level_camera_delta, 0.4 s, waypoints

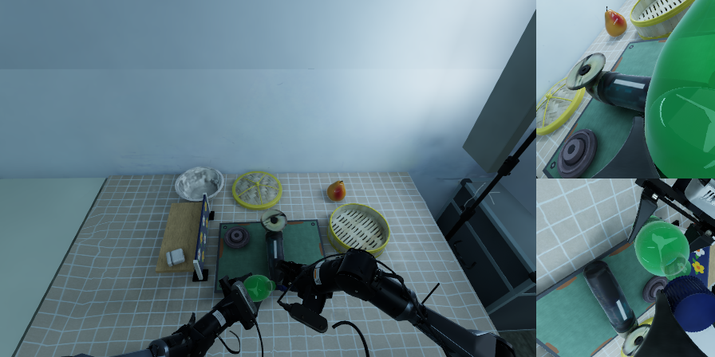R 52 640 291, -49 82 29, -81 -55 19, 32. L -30 776 342, 59 35 72, 50 54 -67, 64. Camera 925, 1 71 71, 100 -1 0

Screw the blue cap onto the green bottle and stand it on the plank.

R495498502500501502468 L500500500501500499459
